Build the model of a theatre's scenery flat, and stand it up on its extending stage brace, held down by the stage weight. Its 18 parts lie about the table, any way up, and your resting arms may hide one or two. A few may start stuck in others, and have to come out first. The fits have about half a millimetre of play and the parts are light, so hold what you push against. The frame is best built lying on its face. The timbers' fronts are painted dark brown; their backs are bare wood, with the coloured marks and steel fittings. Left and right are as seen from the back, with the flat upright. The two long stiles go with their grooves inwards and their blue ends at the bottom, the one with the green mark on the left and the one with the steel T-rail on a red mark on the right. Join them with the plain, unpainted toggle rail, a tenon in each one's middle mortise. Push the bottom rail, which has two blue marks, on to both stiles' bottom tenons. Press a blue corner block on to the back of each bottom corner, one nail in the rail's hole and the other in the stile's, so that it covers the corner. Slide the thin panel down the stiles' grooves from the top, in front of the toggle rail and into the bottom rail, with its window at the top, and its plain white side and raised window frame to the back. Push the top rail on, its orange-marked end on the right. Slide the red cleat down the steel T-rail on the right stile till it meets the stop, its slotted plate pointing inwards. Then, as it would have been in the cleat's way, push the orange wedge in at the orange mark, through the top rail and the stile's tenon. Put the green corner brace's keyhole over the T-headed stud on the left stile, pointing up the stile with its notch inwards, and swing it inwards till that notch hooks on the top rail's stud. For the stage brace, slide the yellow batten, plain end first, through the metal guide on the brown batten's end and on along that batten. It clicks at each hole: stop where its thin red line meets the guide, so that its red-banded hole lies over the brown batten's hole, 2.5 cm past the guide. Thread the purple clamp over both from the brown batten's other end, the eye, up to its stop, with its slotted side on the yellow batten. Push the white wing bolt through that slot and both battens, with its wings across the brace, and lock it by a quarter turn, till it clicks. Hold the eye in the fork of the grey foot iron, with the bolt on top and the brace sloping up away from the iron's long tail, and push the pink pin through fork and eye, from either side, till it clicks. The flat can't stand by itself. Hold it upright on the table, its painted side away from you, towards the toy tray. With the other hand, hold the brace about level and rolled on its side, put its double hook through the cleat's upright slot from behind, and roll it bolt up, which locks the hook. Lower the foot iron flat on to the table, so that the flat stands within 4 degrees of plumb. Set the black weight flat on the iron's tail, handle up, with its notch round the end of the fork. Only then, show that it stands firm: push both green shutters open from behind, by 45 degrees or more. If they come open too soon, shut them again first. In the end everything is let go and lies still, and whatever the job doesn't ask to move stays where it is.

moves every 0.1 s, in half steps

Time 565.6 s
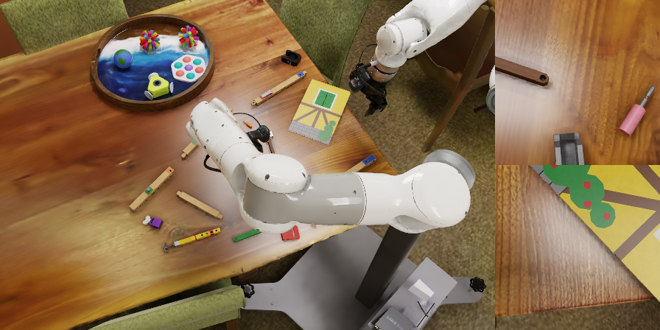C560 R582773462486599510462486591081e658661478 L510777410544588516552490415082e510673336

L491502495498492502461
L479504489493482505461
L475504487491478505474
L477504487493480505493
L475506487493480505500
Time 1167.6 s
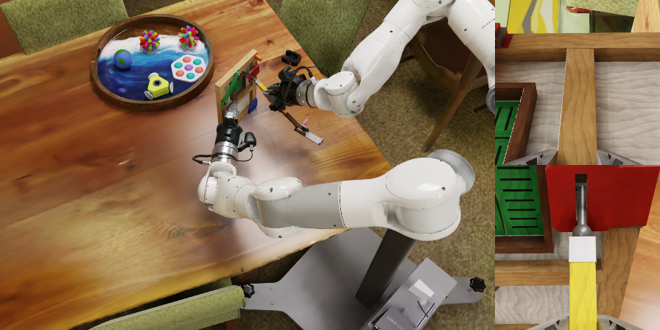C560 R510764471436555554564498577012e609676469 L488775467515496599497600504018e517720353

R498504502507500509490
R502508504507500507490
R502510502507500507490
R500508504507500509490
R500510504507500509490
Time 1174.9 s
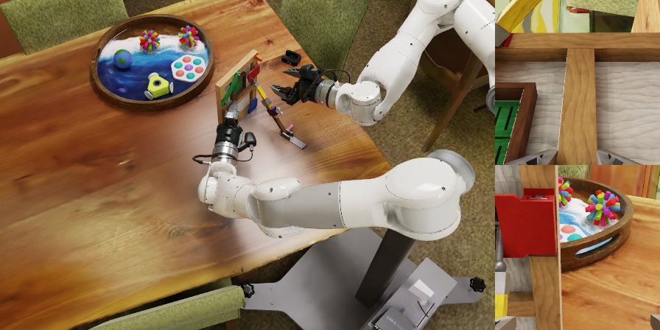C560 R520761480427533560563497578063e622689478 L488775467515496599498600504018e517720353

R513500522493500493500
R511500522493500493500
R511500522495498493500
R513502522495498493500
R515504522495500493500
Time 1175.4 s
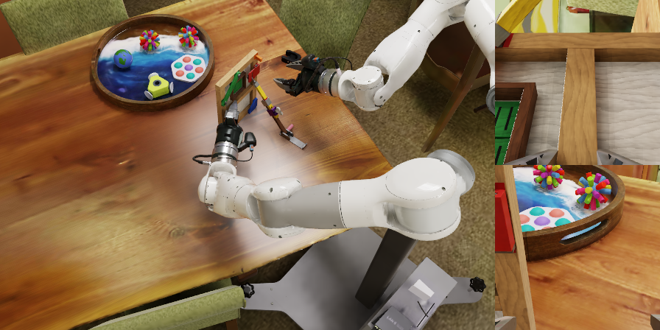C560 R523761486429540557562497579063e629686481 L488775467515496599497600504018e517720353

R513504522495500491500
R513504522495498491500
R511502524495498493500
R513506522493500493500
R513508522495500493500
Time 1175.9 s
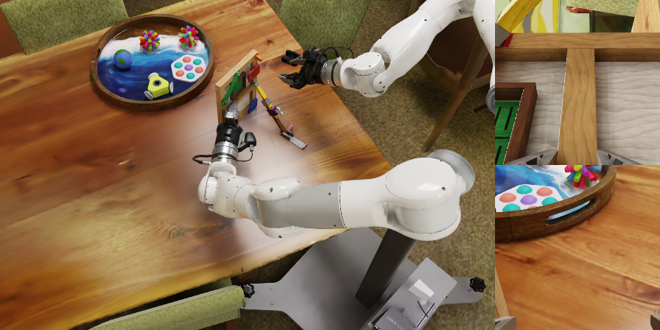C560 R526763492431549554560497580063e637683482 L488775467515496599498600504018e517720353

R513506526495500493500
R513508526495500493500
R513508526495500493500
R513510524495500493500
R515510526495500493500
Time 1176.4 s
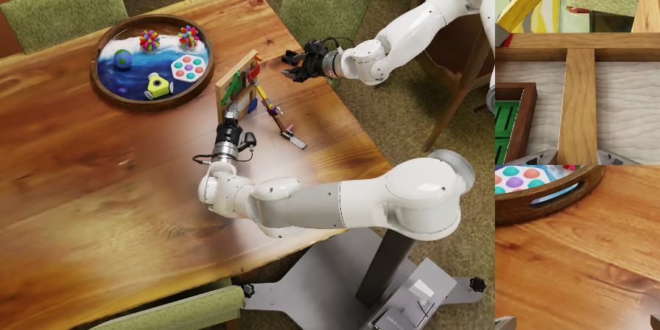C560 R529765497434555551559497580063e642681483 L488775467515496599498600504018e517720353

R515512526495500493500
R515512526495500493500
R513512524495500491500
R513512526497500492500
R513512524497500494500
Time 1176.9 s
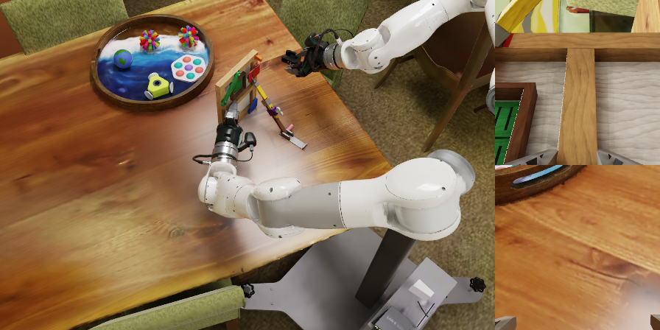C560 R532768503437561548558497581063e646680483 L488775467515496599498600504018e517720353

R515514524495500493500
R513514524495500493500
R513514526495500493500
R513516524495500493500
R513516524495500493500
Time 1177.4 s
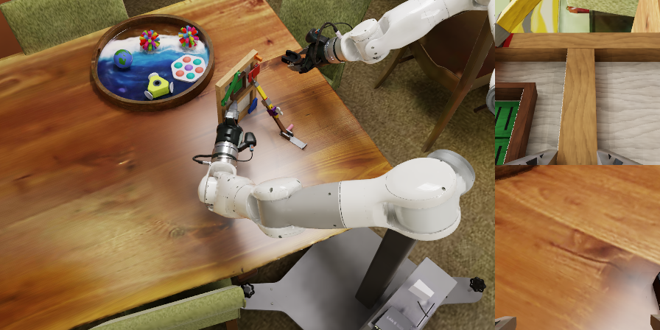C560 R535772508440567544557497582063e648680483 L488775467515496599498600504018e517720353

R513516522495500493500
R513516524497500494500
R513516524497500494500
R513516524495500493500
R513518522495500495500
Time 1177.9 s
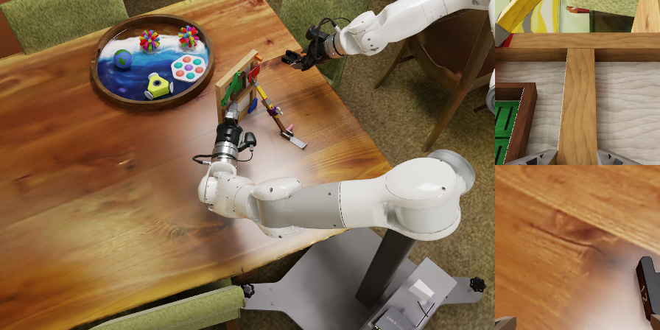C560 R538776514444572540556498583063e648680483 L488775467515496599497600504018e517720353

R511518522497500496500
R514522520497500494500
R512520520497500494500
R512520518495500493500
R512522518495500493500
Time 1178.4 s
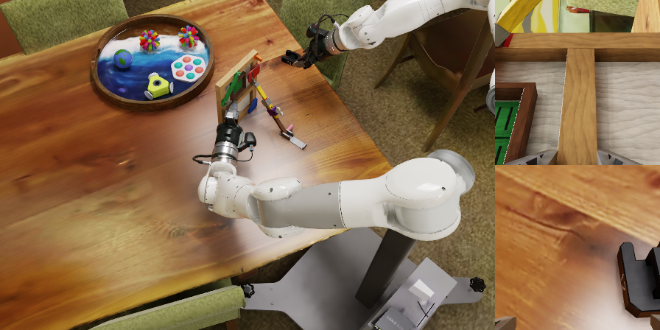C560 R540780518447576537556498583063e648680483 L488775467515496599497600504018e517720353

R510522519497500494500
R510524517497498494500
R510522517497498496500
R512522518497500496500
R509514511
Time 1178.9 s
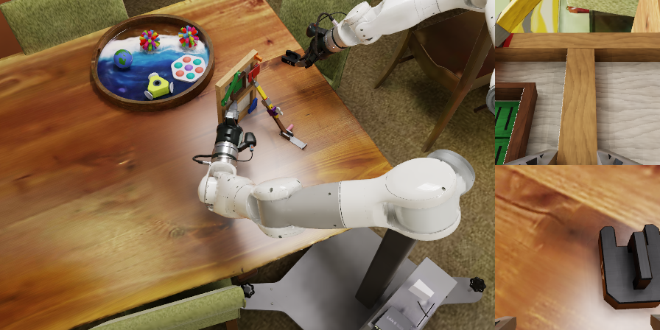C560 R543785523450579534555499584063e646682483 L488775467515496599497600504018e517720353

R507512509498500496500
R507516509497500496500
R507516511
R510504515497500496500
R512492518495498491500
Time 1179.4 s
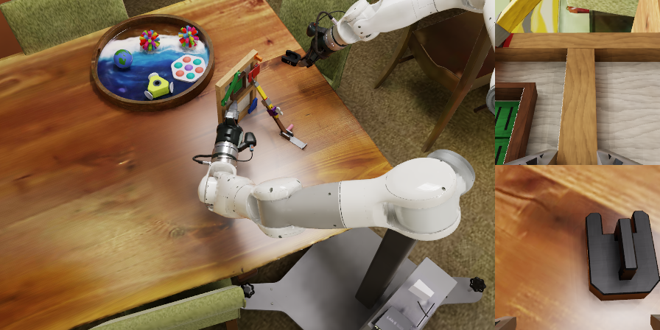C560 R544788525452582532554499584063e645682483 L488775467515496599497600504018e517720353

R509482523495498493500
R507482523495500493500
R511484524497500494500
R510484521497498494500
R508490513
